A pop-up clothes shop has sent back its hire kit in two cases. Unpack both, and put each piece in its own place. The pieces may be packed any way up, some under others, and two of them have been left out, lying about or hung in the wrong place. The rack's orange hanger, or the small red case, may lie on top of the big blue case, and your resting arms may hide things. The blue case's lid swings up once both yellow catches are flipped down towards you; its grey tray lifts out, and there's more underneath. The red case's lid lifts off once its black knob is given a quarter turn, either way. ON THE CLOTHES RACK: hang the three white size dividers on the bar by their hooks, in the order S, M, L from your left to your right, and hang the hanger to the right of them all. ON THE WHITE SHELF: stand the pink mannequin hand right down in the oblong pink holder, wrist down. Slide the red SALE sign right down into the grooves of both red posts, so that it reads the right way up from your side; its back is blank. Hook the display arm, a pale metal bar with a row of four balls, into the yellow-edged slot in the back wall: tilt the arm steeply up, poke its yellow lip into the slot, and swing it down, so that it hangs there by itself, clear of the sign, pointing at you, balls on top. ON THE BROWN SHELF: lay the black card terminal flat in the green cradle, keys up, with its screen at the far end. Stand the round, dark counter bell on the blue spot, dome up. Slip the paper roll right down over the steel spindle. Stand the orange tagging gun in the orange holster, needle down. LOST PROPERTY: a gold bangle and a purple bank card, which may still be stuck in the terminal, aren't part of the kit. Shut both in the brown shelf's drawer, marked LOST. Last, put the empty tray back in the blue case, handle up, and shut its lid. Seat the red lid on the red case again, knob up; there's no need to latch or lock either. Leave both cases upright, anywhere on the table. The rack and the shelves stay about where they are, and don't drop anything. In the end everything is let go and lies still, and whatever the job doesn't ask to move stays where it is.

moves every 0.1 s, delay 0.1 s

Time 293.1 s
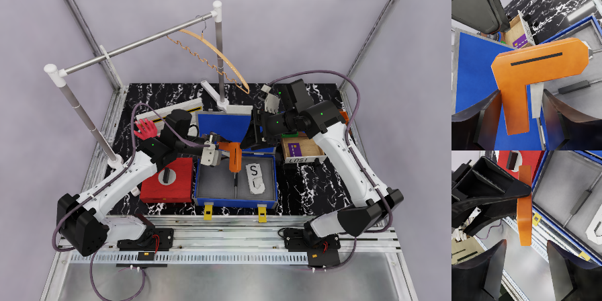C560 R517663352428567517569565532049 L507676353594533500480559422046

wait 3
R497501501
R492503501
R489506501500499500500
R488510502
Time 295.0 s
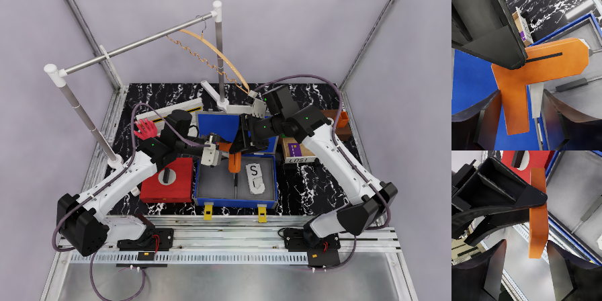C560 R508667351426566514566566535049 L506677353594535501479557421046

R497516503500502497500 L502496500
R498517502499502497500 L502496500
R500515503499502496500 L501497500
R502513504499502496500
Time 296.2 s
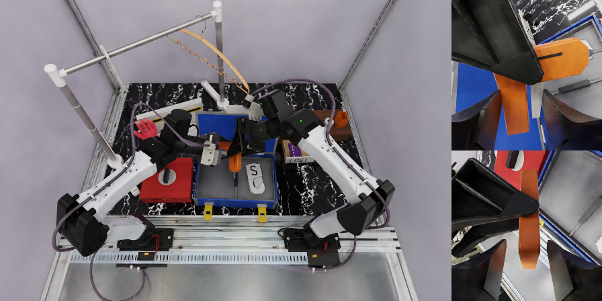C560 R508672351429569514569565533049 L507676354594534501480559422046

hold
hold
hold
R500499500500500500460
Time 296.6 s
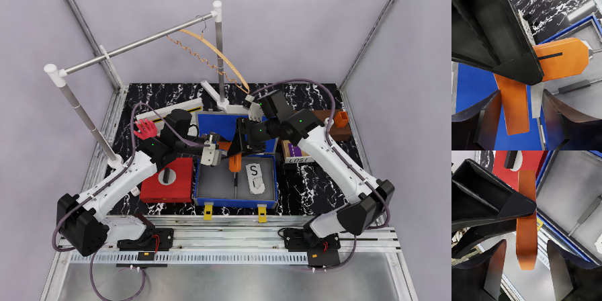C560 R508672351429569514569564533049 L507676354594533501480559422046

R500499499500500500460
R500499499500500500471
R499499499500500501488
R500499500500500500488
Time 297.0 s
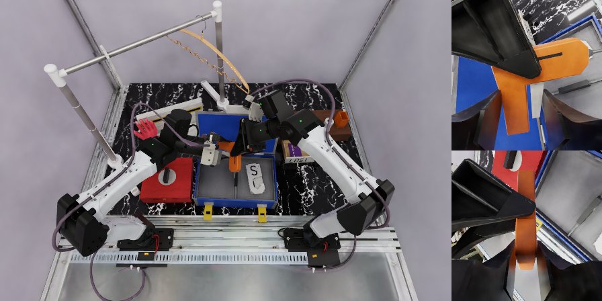C560 R508672351429569514569564534021 L507676354594533501480559422046

R500499500500500500488
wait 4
L500501500500500500520
L500501500500500500520
L500501500500500500518
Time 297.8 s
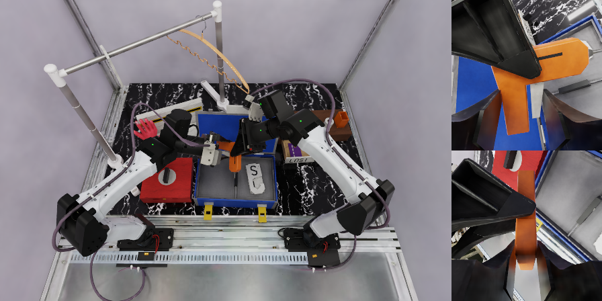C560 R508672351429569514569564534021 L507675354594533501480559422064

hold
L499502500
L499503500
L499502500
L499503499
L499504497498501501500
L494503496
R499498500 L489502494497502502500
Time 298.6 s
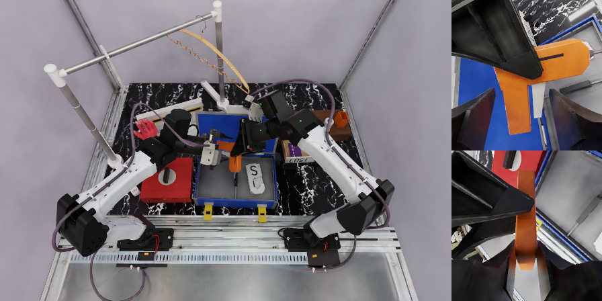C560 R508672351429569514569564533021 L507675353595533500480559422065

R499498500 L484500493497501502500
L482498492497501502500
R500499499 L483496492498501502500
R501499499499500500490 L484495493
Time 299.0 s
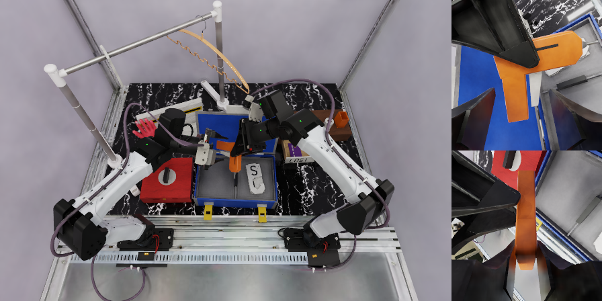C560 R508673351429569514569564533021 L502674353594533501480559422065

R509497501499503499490 L484495494497501501500
R518494502499506498490 L483495495496500501500
R530488506499511497490 L482497496495497501500
R540482509501515496490 L481497497494494500500
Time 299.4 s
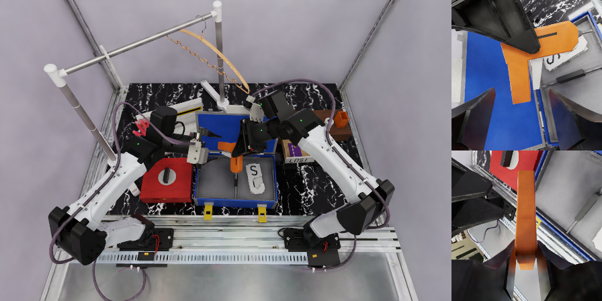C560 R511673352431571515572563529021 L496671353595533502482559421065

R541478508502515497490 L483498497494493500500
R543475505503515497490 L482502498491491500500
R543474505503515497490 L482508499488488500500
R545476506502516497490 L480514501486486500500
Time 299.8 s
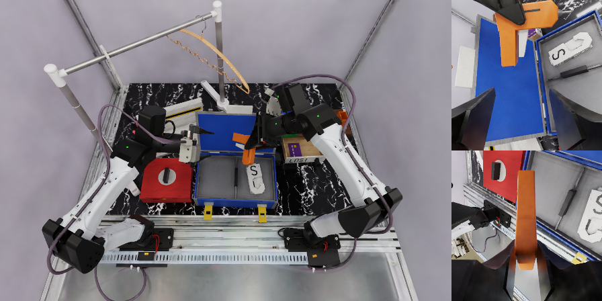C560 R523667357437573526578561518021 L491666353595530510490560420065

R534483503502512497490 L485518501486488501500
R534483502502511497490 L483518503487487501500
R535482503502512497490 L482518505487486501500
R541477507503514497490 L477519506487483501500
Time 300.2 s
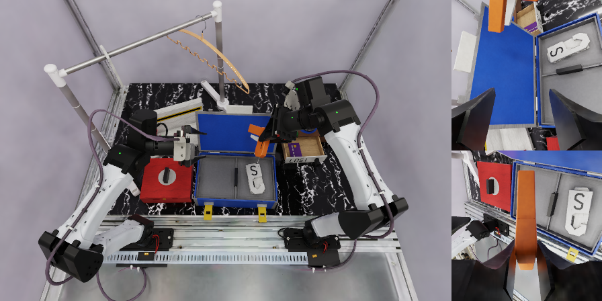C560 R533662360443574535581559507021 L487667352594529516499553415065

R533483505503511497490 L482517505489486502500
R532485505503510496490 L482517504489486502500
R533488507503509496490 L481518505487486502500
R540484511505511495490 L477521505485483502500
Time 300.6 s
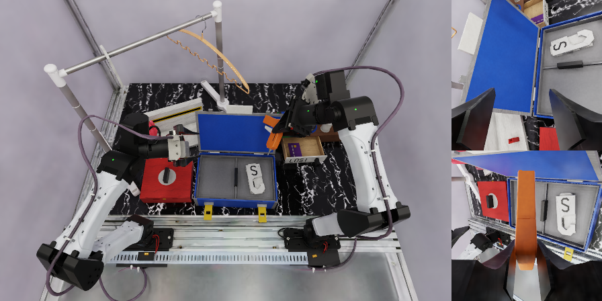C560 R543656363449574544582558498021 L482666353592528526509549414065

R534489512504510495490 L481521504486486502500
R532493513505508494490 L482522503487487501500
R533496515506506494490 L482522503487487501500
R539494520508507493490 L479523504486485501500
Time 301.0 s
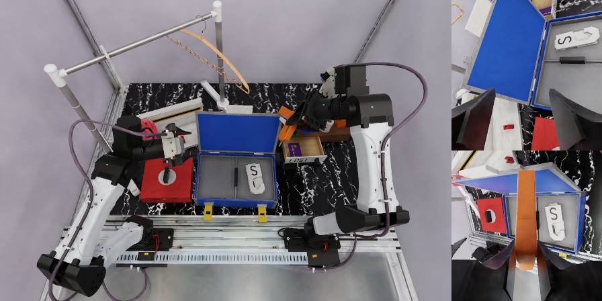C560 R553652368457573553583555491021 L476667353590529534519544413065

R535494519508506493490 L482520503487487501500
R533496521510504492490 L484520503488488501500
R533498523512502491490 L486520504489489502500
R539498529515503490490 L485520504489489502500
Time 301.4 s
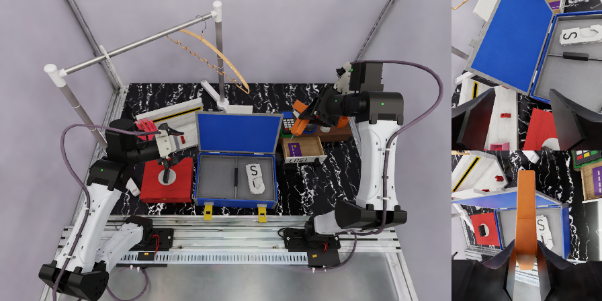C560 R564651373466572561584552487021 L472666353586528542528542413065

R535499527514502491490 L487520504489491502500
R533505529514500490490 L489519504490492502500
R533508529515499489490 L491517503492493501500
R537510532517499487490 L492516503493493501500
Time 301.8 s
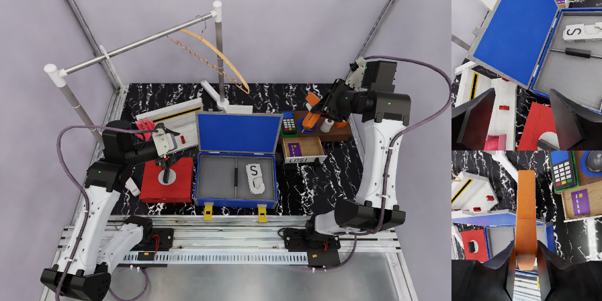C560 R575653380474568569587547487021 L470667354584530545532539414065

R529504526516498489490 L492515503493494501500
R528500525518497488490 L494517504493495502500
R528498525520496488490 L495516504493496502500
R534503527521496487490 L497516503493496502500
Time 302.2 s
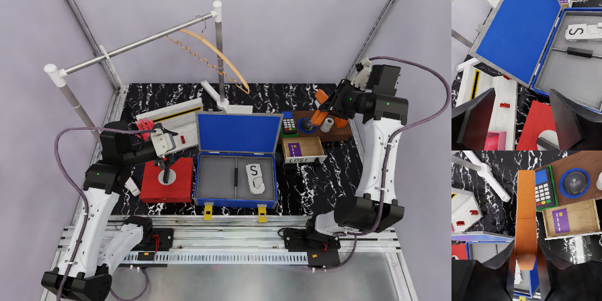C560 R585658388480563575591540490021 L469666354583529547534539414065

R526500522517496489490 L497516504493497502500
R525498523519496488490 L497516504494497502500
R525496525520495487490 L497516504494497502500
R532503528520495487490 L497516503494497502500
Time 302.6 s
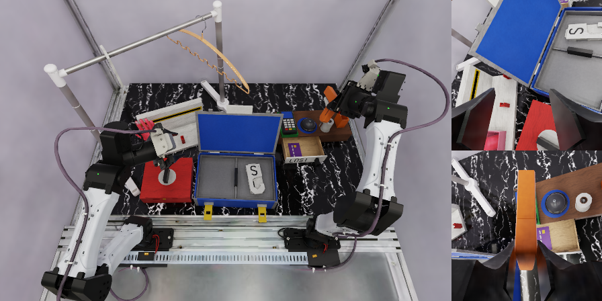C560 R593663394485557581594534494021 L469667354583530547535539415065

R526499521517496489490 L497515503494497502500
R527498524518496488490 L498513502495498501500
R527502527518495487490 L499508501496498500500
R533509530518496486490 L500503500
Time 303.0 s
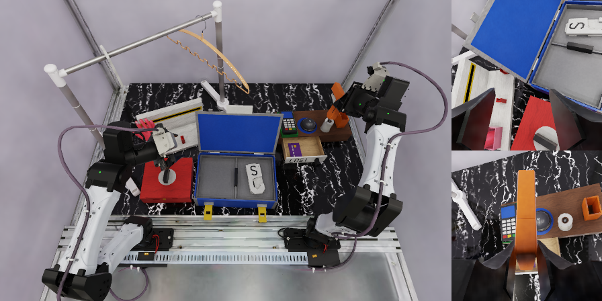C560 R602665399489548587596526498021 L468671355581533547536535413065

R527507524515497489490
R528506526516497488490 L500498500
R528502527518496486490 L500498500
R534503530520496484490 L500498500
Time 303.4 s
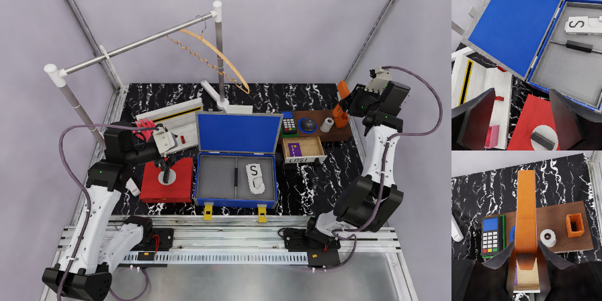C560 R610670405492541591598520500021 L468671355581534548537533413065

R527502523516497487490 L501498499
R527503523516497487490 L501498499
R528501523518496486490 L501498499
R531502525519496484490 L500498500
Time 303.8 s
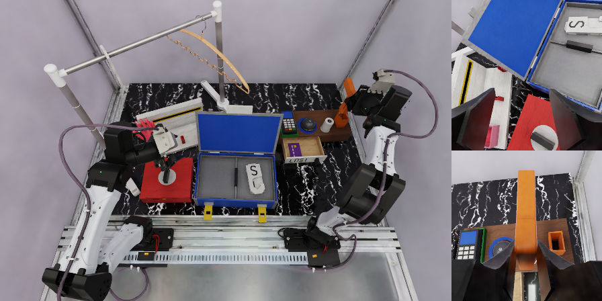C560 R619674413494530595599511502021 L468671355581534548537534413065

R525502519515497487490
R519506514512498489490
R512504510511497490490
R510505508511497491490
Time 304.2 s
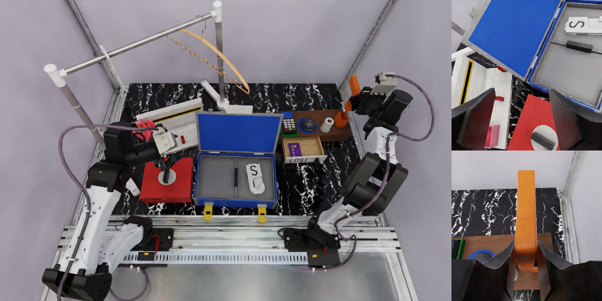C560 R626678418496522597600504504021 L468671355581534548537534413065

R511510507508498492490
R508507504507499494490
R505504502505499495490
R502502499504499495490
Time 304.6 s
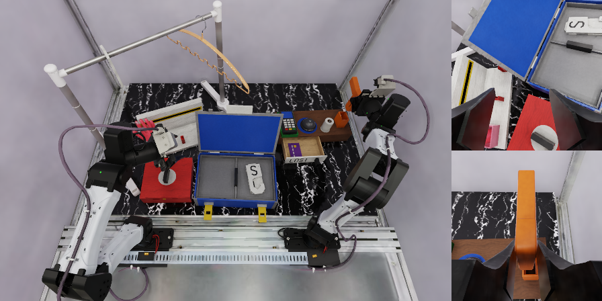C560 R629682420496519598600502504021 L468671355581534548537534413065

R502504498503499496490
R502508498502499497490
R502511497501499497490
R502512497
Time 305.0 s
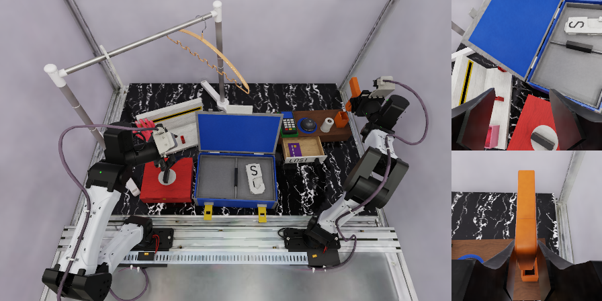C560 R629683420496519598600502504021 L468671355581534548537534413065

R501509497501499497490
R501505498502499497490
R501502498502499497490
R502501498503499497490
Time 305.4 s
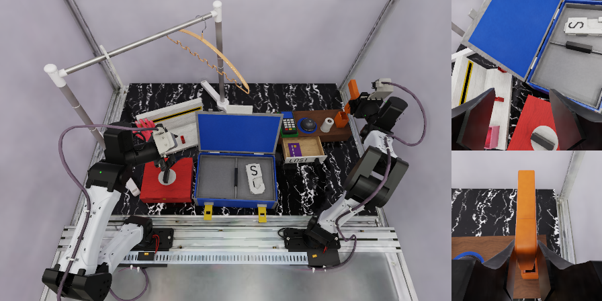C560 R629686420496520598600502504021 L468671355581533548537534413065

R502501498503499497490
R501501498503499497490
R501501498502499497490
R501500499502499497490
R500498500
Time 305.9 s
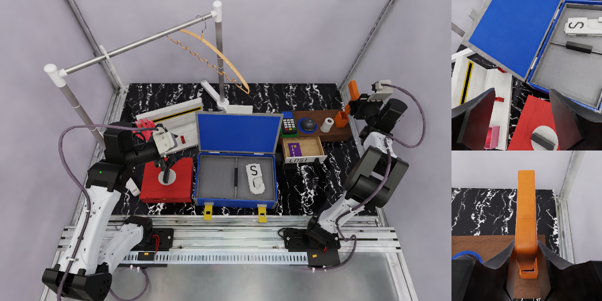C560 R629686419495519598600501505021 L468671355581533548537534413065

hold
hold
hold
hold
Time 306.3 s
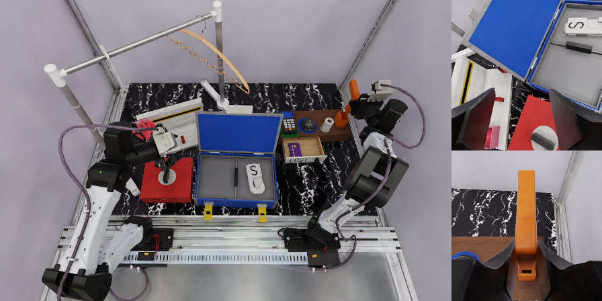C560 R629686419495517598600499505021 L468671355581533548537534413065

hold
R500507500
R500513500500500501490
R500517500
R500517501502500501490
R501513502
R501507502503500500490
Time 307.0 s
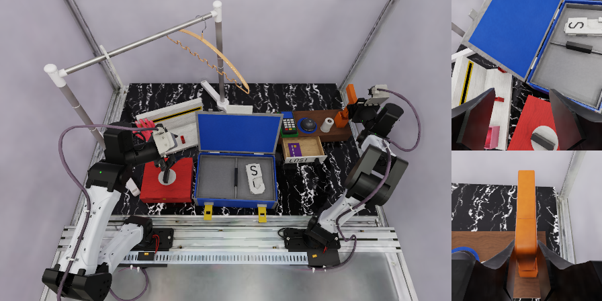C560 R629693419495518598600499506021 L468671355581533548537534413065

R502503502503500500490
R501502502503500501490
R501504502503500501490
R501506501
